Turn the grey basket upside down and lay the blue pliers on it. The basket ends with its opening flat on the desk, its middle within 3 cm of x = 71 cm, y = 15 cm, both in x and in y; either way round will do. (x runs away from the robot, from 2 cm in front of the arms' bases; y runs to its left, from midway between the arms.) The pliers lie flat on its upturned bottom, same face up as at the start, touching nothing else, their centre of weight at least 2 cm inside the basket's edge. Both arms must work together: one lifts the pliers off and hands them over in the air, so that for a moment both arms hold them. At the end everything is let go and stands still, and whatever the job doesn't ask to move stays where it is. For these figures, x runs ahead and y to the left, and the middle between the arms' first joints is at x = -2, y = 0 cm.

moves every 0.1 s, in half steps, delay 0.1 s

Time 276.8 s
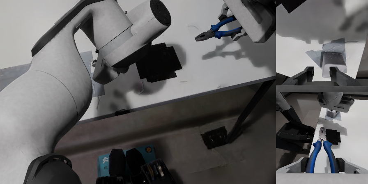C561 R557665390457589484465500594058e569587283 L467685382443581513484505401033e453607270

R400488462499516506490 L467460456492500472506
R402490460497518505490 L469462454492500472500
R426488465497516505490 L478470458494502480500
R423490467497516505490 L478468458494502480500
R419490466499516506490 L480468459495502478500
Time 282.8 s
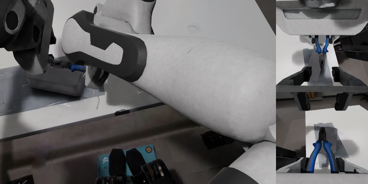C561 R463671367451587499498500600058e540581271 L446657367518598500501500400043e419584250

L514558501
L508554500
L500546498
L497538495501498506500
L495532495500498508500
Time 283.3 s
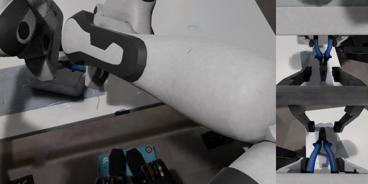C561 R463671367451587499498500600058e540581271 L449665368521598499500499400043e419587253

L495528495502498509500
L497526495502498509500
L497526495502498509500
L497526493500496508500
L495522493500496508500
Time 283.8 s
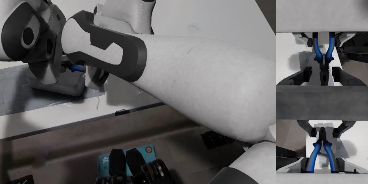C561 R463671367451587499498500600058e540581271 L450669368521598499500499400043e419588254

L493516494502496509500
L491512494502496509500
L491508494502496509500
L492508492500496508500
L492508492500496508500
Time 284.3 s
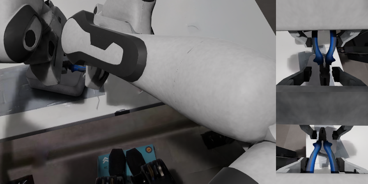C561 R463671367451587499498500600058e540581271 L450670368521598499500499400043e419589255

L493506492501496506500
L495502493
L495498495
L495494495
L497492495
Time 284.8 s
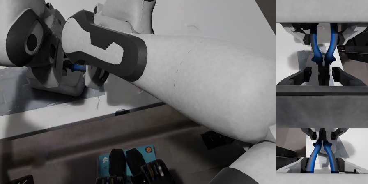C561 R463670367451587499498500600058e540581271 L450672368519598500502500400043e419589254

L498494498
hold
hold
hold
L500502500500500500460
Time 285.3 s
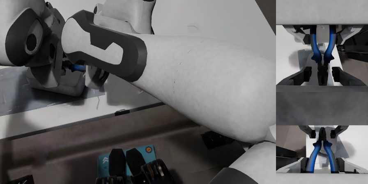C561 R463670367452587499498500600058e540581271 L449671367517599500502500400043e419587254

L502502500500500500460
L502500502500500498474
L502500502500500498480
L502500502500500498480
L502500502500500498480
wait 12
R500502498500500500520
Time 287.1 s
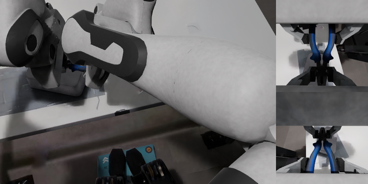C561 R463670367452588499498500600058e540581270 L449671367517599500502500400022e419588254

R500502498500500500520
R500500498500500500520
R500500502
R500500508 L497498497
R502502509 L497498497
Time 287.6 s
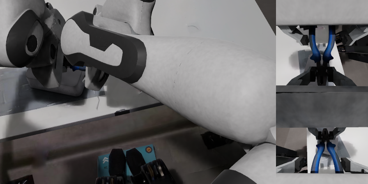C561 R463670366452588499498500600078e540581270 L450672368518598501502501400022e419588254

R502502509 L497496497
R516484510 L497496497
R531464509 L497496497
R552450505 L497498497
R572440499 L498498498
R571446493
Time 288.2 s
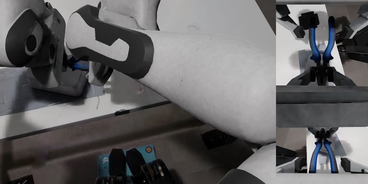C561 R467666368451587500499499600078e542579269 L449671368518598501502501400022e419588254

R580454489 L489504504500506502490
R585464486 L477512511500508502490
R592468483 L468518517500510502490
R571478485 L469520518500508502490
R571478485 L459528526501512504490
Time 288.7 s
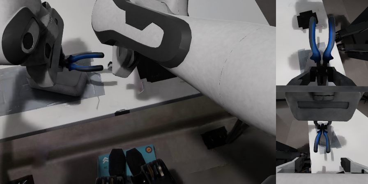C561 R482658368452588500499499600078e549572264 L447672368518598499499500400022e418589254

R573476483 L450534532501516504490
R582476483 L440538538501518506490
R585474486 L432546547500520508490
R583474485 L429550552502522509490
R567478486 L442546549502520509490
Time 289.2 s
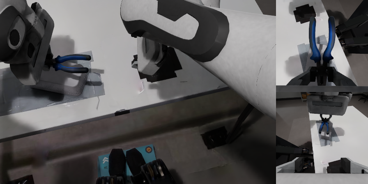C561 R497654367452588500499499600078e554568260 L436677372517598498489500401022e416595258

R539484488 L453548545502516509490
R517492489 L462548541500514508490
R500496492 L470542534500512508490
R495500493 L479540528500508508490
R495500495 L489538522502506509490
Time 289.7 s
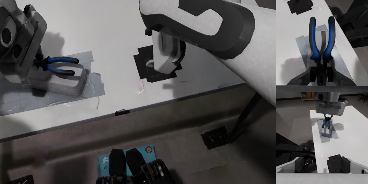C561 R504652366452588500499499600078e557566257 L427684377516599496480500402022e415604262

R495500495 L494534517502504509490
R495498497 L497530514502504509490
R497498497 L499520514503504507490
R496498499 L499520514503502507490
L499520514502502509490
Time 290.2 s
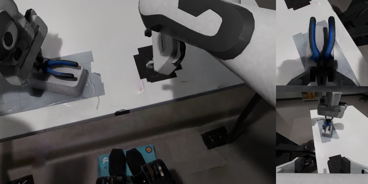C561 R503652365452588499498500600078e557566257 L426689378517599495478499402022e415608264

L499524512502502509490
L499524512504502509490
L499518512504502509490
L499514512505502507490
L499508514505502507490
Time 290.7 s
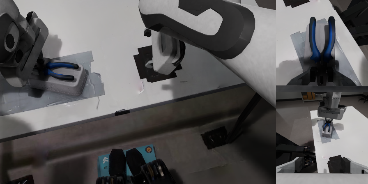C561 R503652365452587499498500600078e557566257 L426692378516598495478498402022e415610265

L499508514505502507490
L499508514505502507490
L501508515505502507490
L501508513505500507490
L502506511505500505490
L501502506
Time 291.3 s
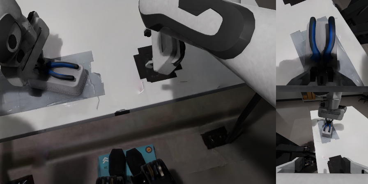C561 R503652365452587499498500600078e557566257 L426692379514599496477499403022e416610265

hold
hold
hold
hold
hold
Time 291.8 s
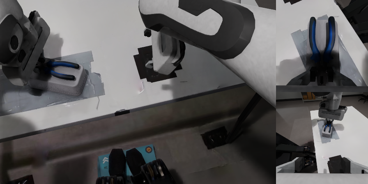C561 R503652365452587499498500600078e557566257 L426693380513599497477500403022e417610266

hold
hold
hold
hold
hold
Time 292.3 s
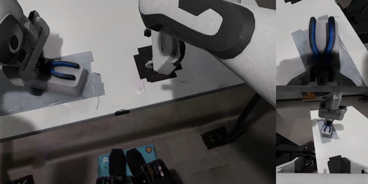C561 R503652365452587499498500600078e557566257 L426693380513599497478500403022e417610266

L501500496498500500525
L501500496498500500525
L501500496498500500525
hold
hold
hold
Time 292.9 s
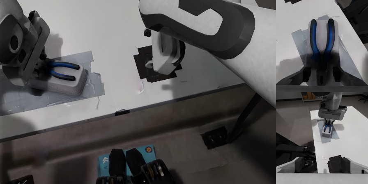C561 R503652365452587499498500600078e557566257 L426693380513599497478500402045e417610266

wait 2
L497478495
L495456493
L489422485500500500512
L482398478500500500512
L476384468498500498522
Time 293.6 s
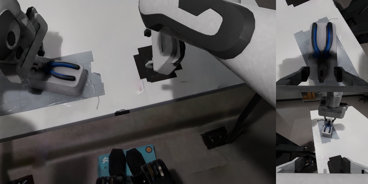C561 R503652365452587499498500600078e557566257 L425687380512599498478501402054e416608264

L475382458497500497515
L477398456497502497515
L481416457497504497505
L491450465497506495500
L499478475497506495500
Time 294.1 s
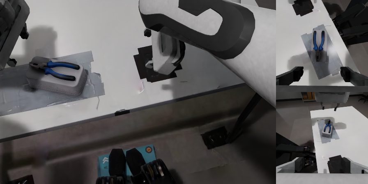C561 R503652365452587499498500600078e557566257 L419667376511599498480500402077e415597259

L506498483499506494500
L509506488499506494500
L508504490499506494500
L506500493499506494500
L503498495501504494500
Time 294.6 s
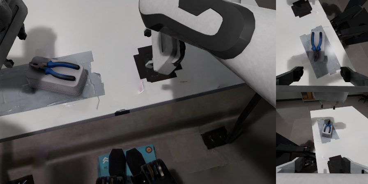C561 R503652365452587499498500600078e557566257 L420665374511599496479499402077e415595257

L500496498
L498498498
hold
hold
L503502505
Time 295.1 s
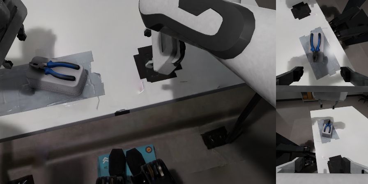C561 R503652365452587499498500600078e557566257 L419665373513599496478499403077e414594256

L501502504
L501502504
hold
hold
hold
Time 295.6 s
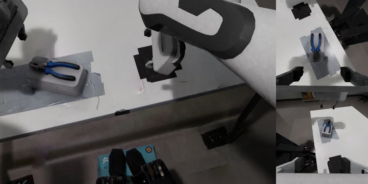C561 R503652365452587499498500600078e557566257 L420665373514599497478500403077e414594256

hold
hold
hold
hold
hold
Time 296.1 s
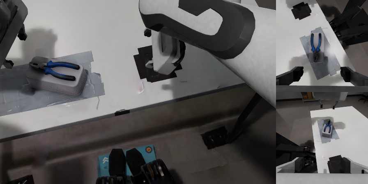C561 R503652365452587499498500600078e557566257 L420665373514599497478500403077e414594256

hold
hold
hold
hold
hold
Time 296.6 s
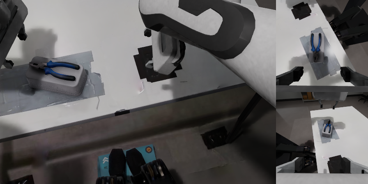C561 R503652365452587499498500600078e557566257 L420665373514599497478500403077e414594256

done
